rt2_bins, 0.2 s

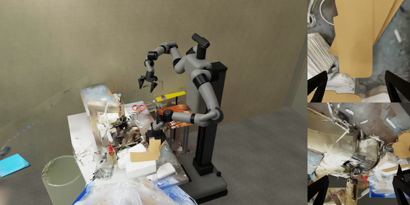R 320 -166 282, 38 29 -88, -64 77 -2, 89. L 378 207 93, 3 0 -100, -98 20 -3, 79. Camera 812 1451 1320, -27 -78 -56, -95 32 0

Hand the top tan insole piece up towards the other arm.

0 129 129 126 127 129 129 3 130 128 123 128 127 130 32
